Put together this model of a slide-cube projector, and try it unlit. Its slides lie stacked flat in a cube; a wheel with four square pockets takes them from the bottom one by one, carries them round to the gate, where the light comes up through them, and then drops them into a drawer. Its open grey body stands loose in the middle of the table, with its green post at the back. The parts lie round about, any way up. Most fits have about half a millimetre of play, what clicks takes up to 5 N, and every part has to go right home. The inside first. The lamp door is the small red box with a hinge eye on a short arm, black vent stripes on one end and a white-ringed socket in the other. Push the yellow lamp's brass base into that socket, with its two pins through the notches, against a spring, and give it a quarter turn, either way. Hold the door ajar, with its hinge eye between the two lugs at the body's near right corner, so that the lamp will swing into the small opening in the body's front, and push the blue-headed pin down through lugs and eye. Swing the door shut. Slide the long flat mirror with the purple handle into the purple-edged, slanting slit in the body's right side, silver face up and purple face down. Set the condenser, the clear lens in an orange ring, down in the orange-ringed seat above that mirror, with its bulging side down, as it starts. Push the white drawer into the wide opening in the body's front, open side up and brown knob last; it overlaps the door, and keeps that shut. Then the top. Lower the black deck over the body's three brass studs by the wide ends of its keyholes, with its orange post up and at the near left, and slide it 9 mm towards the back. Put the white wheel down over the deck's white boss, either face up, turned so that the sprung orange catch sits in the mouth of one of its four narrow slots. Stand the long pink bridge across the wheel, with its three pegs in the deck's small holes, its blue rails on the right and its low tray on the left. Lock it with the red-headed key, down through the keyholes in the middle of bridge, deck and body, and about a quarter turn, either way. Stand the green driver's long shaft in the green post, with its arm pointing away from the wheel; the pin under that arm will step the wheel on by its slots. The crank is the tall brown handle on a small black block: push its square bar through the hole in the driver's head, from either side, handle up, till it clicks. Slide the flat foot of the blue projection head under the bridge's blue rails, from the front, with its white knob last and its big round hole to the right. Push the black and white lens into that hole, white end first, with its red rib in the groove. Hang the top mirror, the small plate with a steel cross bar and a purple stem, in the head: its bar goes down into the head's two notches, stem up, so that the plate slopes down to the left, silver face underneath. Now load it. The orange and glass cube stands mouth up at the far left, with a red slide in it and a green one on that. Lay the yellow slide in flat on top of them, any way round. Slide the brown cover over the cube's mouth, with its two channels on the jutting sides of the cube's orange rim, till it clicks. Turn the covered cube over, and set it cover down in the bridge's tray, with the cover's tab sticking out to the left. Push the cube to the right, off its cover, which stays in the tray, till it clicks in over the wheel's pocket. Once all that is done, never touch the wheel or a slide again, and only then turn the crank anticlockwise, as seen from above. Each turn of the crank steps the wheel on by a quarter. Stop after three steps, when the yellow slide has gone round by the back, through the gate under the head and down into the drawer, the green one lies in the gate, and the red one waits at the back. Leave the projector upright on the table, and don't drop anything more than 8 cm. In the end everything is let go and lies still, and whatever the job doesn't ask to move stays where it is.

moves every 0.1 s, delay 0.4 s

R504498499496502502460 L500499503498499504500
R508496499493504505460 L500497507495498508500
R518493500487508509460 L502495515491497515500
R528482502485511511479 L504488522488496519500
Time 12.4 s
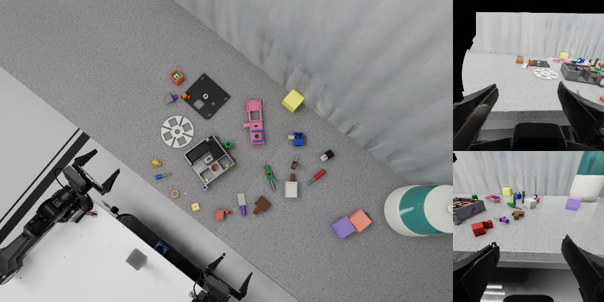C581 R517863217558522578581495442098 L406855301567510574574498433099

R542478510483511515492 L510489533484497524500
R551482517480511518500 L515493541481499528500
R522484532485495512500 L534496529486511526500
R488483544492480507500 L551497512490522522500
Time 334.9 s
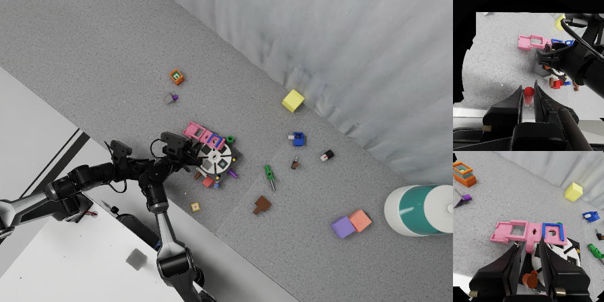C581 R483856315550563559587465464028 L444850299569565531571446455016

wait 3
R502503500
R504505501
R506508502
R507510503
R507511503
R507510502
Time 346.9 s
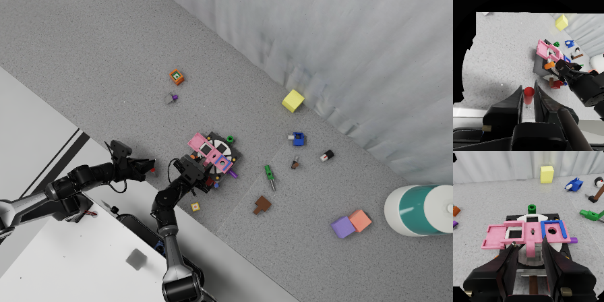C581 R492857299553557563576502435036 L444850299569565531571446455016

R518508459468499517500 L536482505506506513490
R519515456470492525500 L547479508510504517490
R518517456475487531500 L554477511514503519490
R518515457489482535500 L558478513519498518490
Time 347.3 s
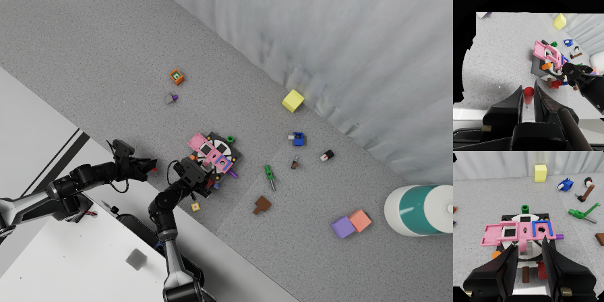C581 R494851291552567552573496432036 L448847299568567530571450451016

R517515457500479537500 L558478515522495515490
R514514465513481532500 L558479517525490510490
R510511476523484526500 L557478519528487506490
R507506491525491517500 L549481518528485501490
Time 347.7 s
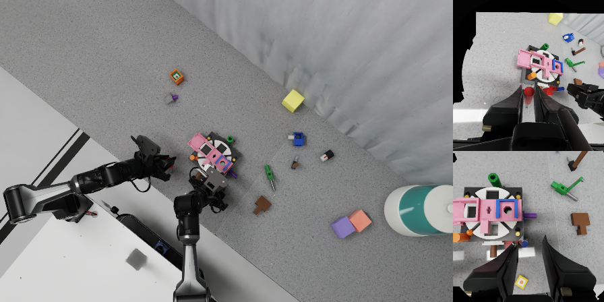C581 R503854274525592529579498438036 L467839301557574536575471441016

R506502500524496512500 L540481517527485498490
R503499510518500508500 L520487515520488497490
R500499515512502507500 L504491514515491497490
R497499517508503506500 L492486514510493497490
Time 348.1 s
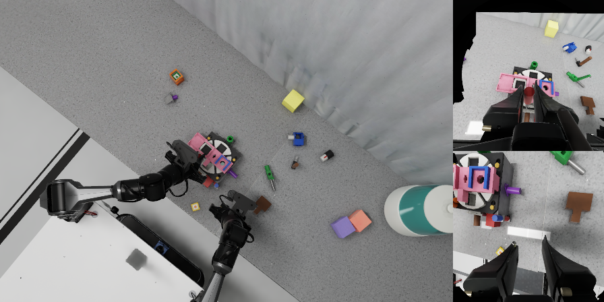C581 R510858258491591541585528456036 L491837303547567558582492443016

R497500517506504506500 L488486513508494499490
R497500517506505506500 L487486512507495500490
R497500517506505506500 L486486511507496501490
R496501514505504506500 L486486511506496501490
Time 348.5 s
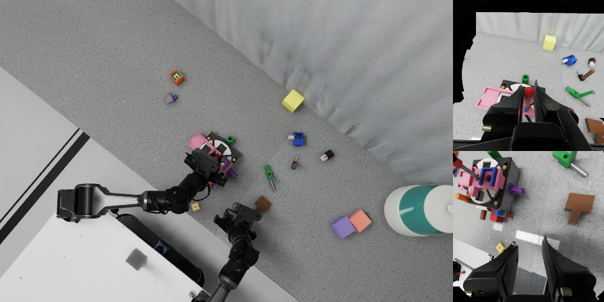C581 R511858256488586550586534462036 L499838304545557569585496448016

R495501510503502506500 L486486511506496501490
R496501506502501504500 L486486510505496501490
R498500504 L489487509504496500490
L493488506503498499490
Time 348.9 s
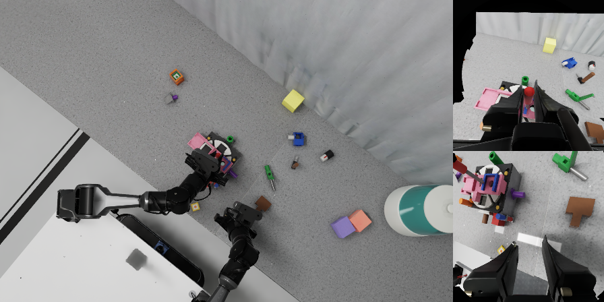C581 R511858259488584554584537461036 L500838305545556570585496448016

L496491503
L498495502
hold
hold
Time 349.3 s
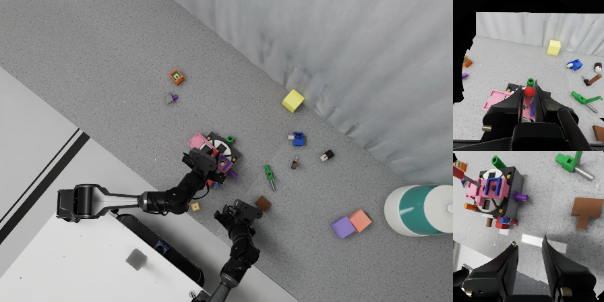C581 R510858261486582555582541461036 L497836307542554573587500451016

hold
L501504500
L501507500
L501509500
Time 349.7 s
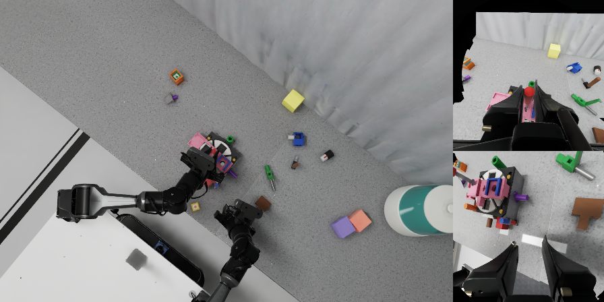C581 R510858261485582555582541461036 L496835307542553574587500451016

L501509499
L502508499
L503506499
L503504499
L502503499
L502503499
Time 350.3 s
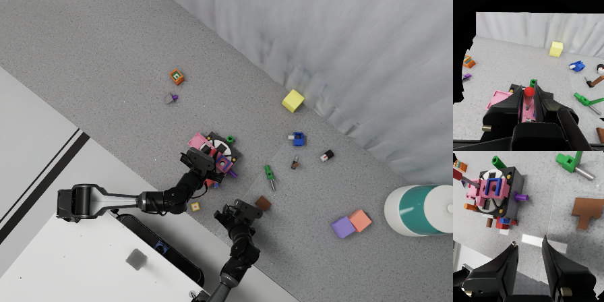C581 R510858261485582555582541461036 L495838307541553574587500451016

L502502499
hold
hold
hold
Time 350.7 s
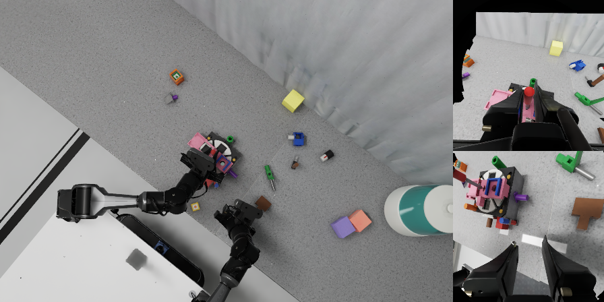C581 R510858261485582555582541461036 L496839307541553574587500451016

hold
hold
hold
hold
L500502500501500501490
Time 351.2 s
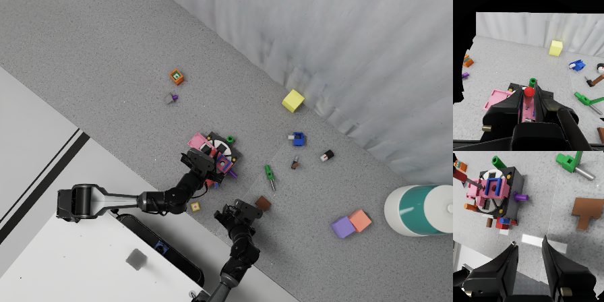C581 R510858261485582555582541461036 L496839307542553574587500451016

L499503501
L499503500
L499503499
L500502500
L502502500
L500502500
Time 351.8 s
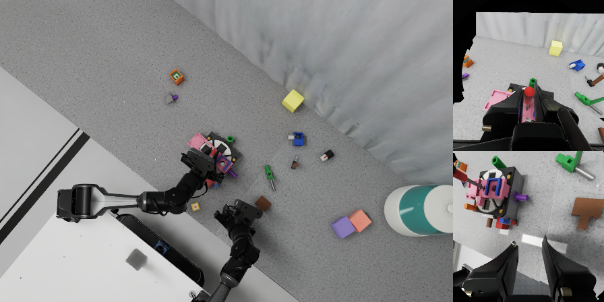C581 R510858261485582555582541461036 L496840307542553574587501451016

L499502500
L500503500
L500503500
L500504500
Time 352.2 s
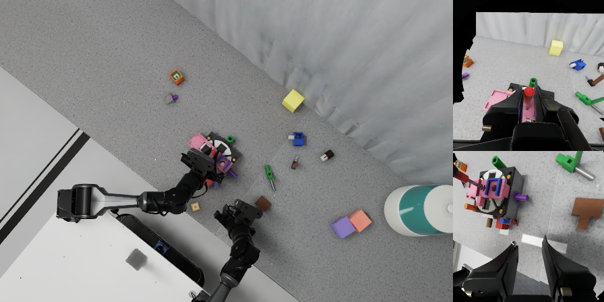C581 R510858261485582555582541461036 L496840307542553574587500451016

L500505500
L499506500
L499507500
L499506500
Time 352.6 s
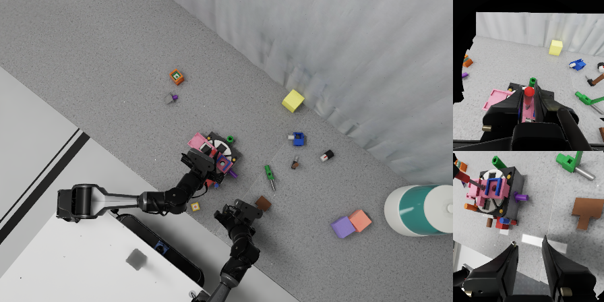C581 R510858261485582555582541461036 L496840307542552574587500451016

L499506500
L499505500
L499506501
L499506500
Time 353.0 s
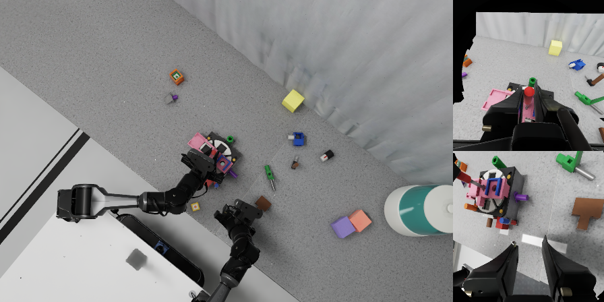C581 R510858261485582555582541461036 L496841307543552574587500450016

L499506500
L499505500
L500504500
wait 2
L499498500
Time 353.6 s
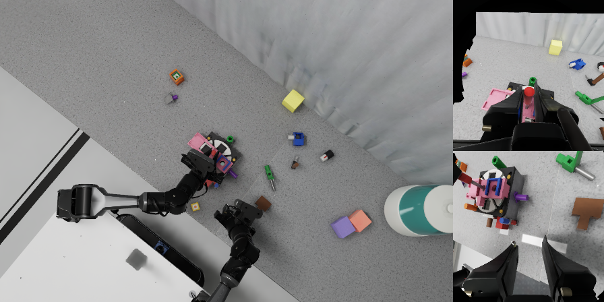C581 R510858261485582555582541461036 L496842307542552574587500450016

L500498500
L500498500
L500498500
hold
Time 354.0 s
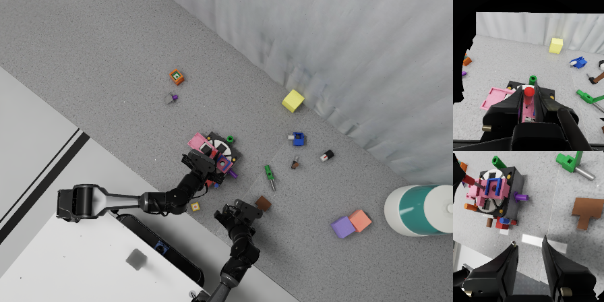C581 R510858261485582555582541461036 L496843307542553574587501450016

hold
L500498500
hold
L500501500
L500504500
L500508500
L500511500
L500512500
L500513501
L500511501
L500511501500501501490
L500512501
L500510501
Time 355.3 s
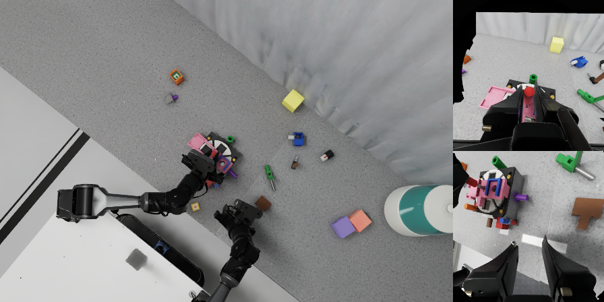C581 R510858261485582555582541461036 L496845307542553574587500451016

L500509500
L499510500
L500510500
L499510500
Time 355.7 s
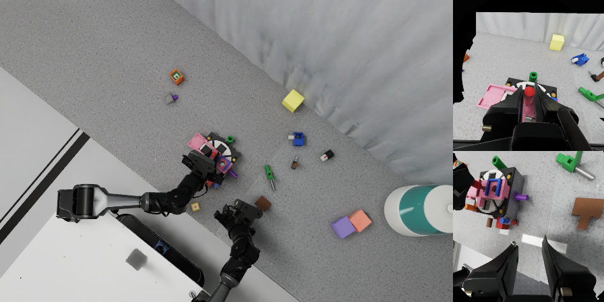C581 R510858261485582555582541461036 L496847307543553574586500450016

L499508500
L499507500
L499506501
L499506501
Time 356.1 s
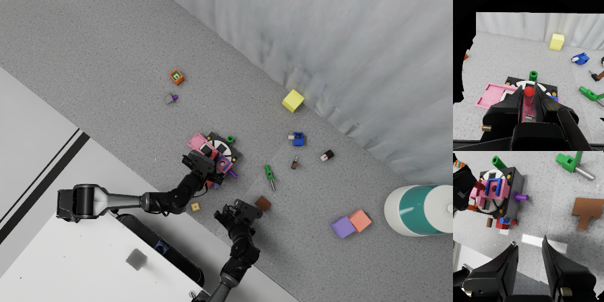C581 R510858261485582555582541461036 L496848307543553573586500450016

L499505501
L500505500
L500503500
hold
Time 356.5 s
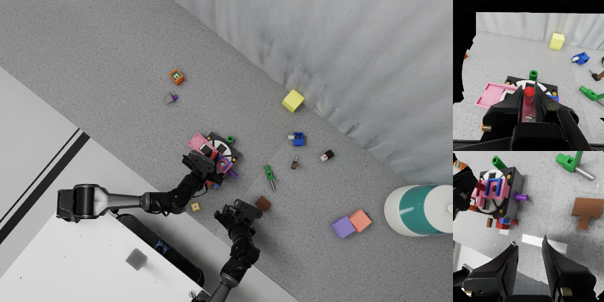C581 R510858261485582555582541461036 L496849307543553573586500450016

hold
hold
L500501500501508500490
L501501499501516500490
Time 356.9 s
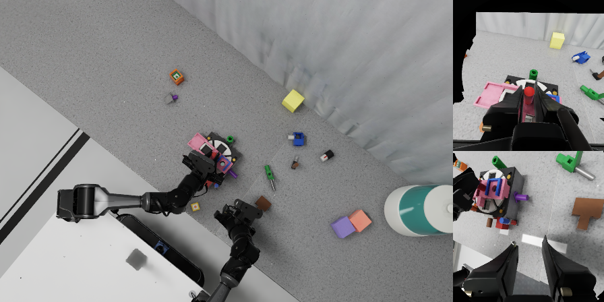C581 R510858261485582555582541461036 L496849307543553573586500449016

L500502498501523500490
L501502499500525501490
L501502498500526501490
L501502498500525501490
L501501499500525500490
L501501499500525500490
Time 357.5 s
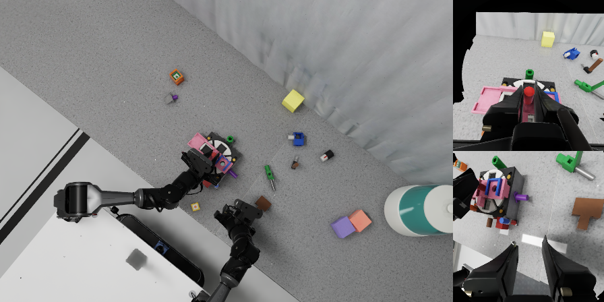C581 R510858261485582555582541461036 L497849306558552563574500433016

L500502499499523500490
L501500501499517499490
L500501501499512499490
L500501501498509499490
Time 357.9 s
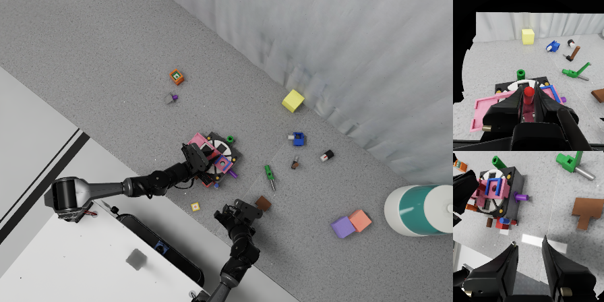C581 R510858261485582555582541461036 L498849306573551545551502414016

L500500502498507498490
L499503503497508500490
L500502502497510499490
L500503501496516499490
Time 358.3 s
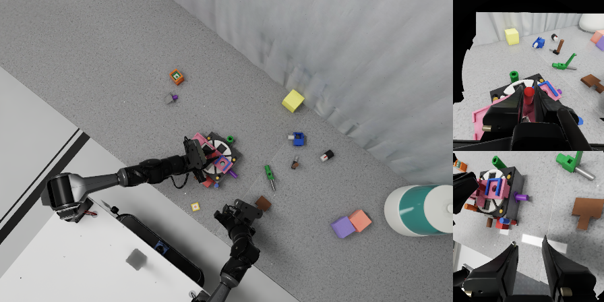C581 R510858261485582555582541461036 L498849305579552531535503406016

L500502501496521499490
L501502500496525499490
L501501499496525498490
L501500499496524498490
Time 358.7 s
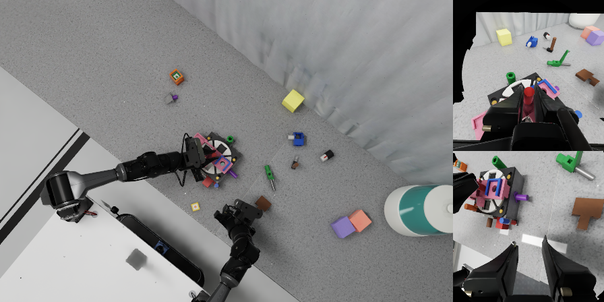C581 R510858261485582555582541461036 L498849304582553522524503403016

L501500500495524498490
L502499501495524498490
L502499501495523497490
L502498501495523497490
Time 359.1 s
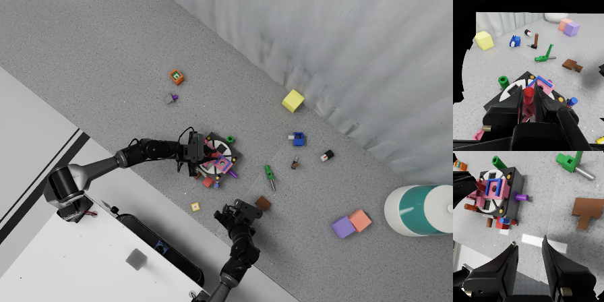C581 R510858261485582555582541461036 L498849303584553497494504400016

L502498501495519497490
L502498501495516497490
L502498501495511497490
L502497502495508496490
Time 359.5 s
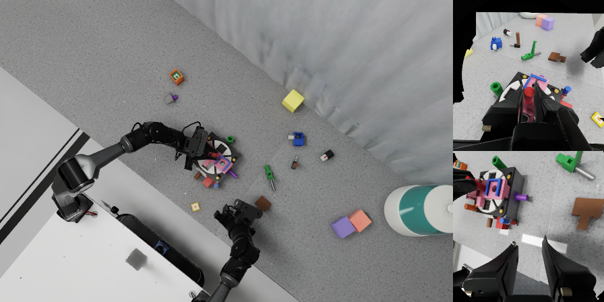C581 R510858261485582555582541461036 L498849303580554474467503406016

L502497502494505496490
L502497502494503496490
L502497502494502496490
L502497502494502496490
